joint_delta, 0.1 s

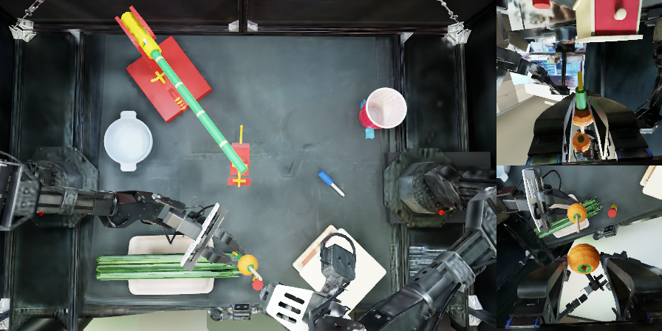R joints 32 6 -21 -15 87 149, -196 -60 334, 5 40 -92, -45 -81 -38, 41. L joints -9 8 44 -149 44 -18, -156 2 180, -50 -85 -18, 86 -51 1, 11. Camera -6 4 1005, 6 -2 -100, 0 -100 2

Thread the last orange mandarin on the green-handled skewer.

R493503510497486501459 L500500500500500500489
